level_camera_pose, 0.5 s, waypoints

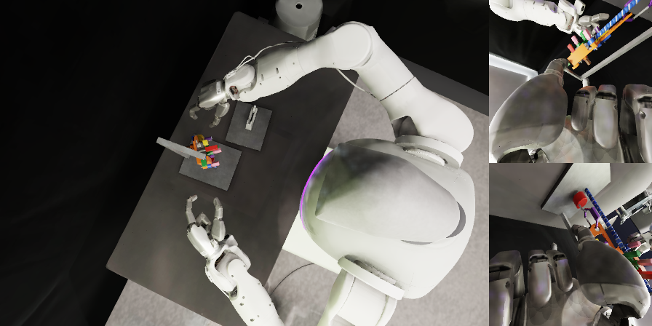R -144 943 248, -31 83 -46, 88 7 -47, 50, tips -58 -56 202, -55 -115 202, -29 -70 100, -9 -76 95, 8 -85 85. L -114 799 -35, 12 20 97, -99 3 12, 50, tips -51 68 197, -49 127 197, -23 78 97, -4 79 90, 17 85 83. Camera 1089, 0 100 9, 100 0 0
R464736312469583454588507453050t500500500i500500500m500500500r500500500l500500500 L472700241512520597401503512050t500500500i500500500m500500500r500500500l500500500

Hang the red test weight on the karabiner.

R465734314469583454588507453052t500499500i500501500 L472700241511520597401503511051i500499500
